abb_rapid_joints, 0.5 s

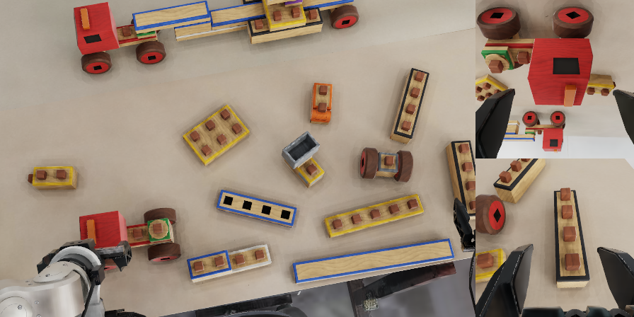R joints -34 -104 103 -4 111 -49 12, 245 -373 61, 87 -3 -50, -5 -100 -2, 55. L joints -120 111 -101 -37 20 -48 -60, 216 199 142, 39 -2 -92, -2 100 -3, 79. Camera 70 17 929, 31 -3 -95, -10 -100 0
T_ROB_R: MoveAbsJ [-34.4,-103.8,102.9,-4.4,110.8,-48.8,11.6], vmax, fine, tool0;
T_ROB_R: g_MoveTo 54.7;
T_ROB_L: MoveAbsJ [-120.2,110.7,-101.4,-36.5,20.1,-47.7,-59.6], vmax, fine, tool0;
T_ROB_L: g_MoveTo 79.5;

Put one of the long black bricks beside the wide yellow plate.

T_ROB_R: MoveAbsJ [-33.1,-99.7,103.6,0.7,112.2,-49.9,12.5], vmax, fine, tool0;
T_ROB_R: g_MoveTo 55.5;
T_ROB_L: g_MoveTo 79.6;
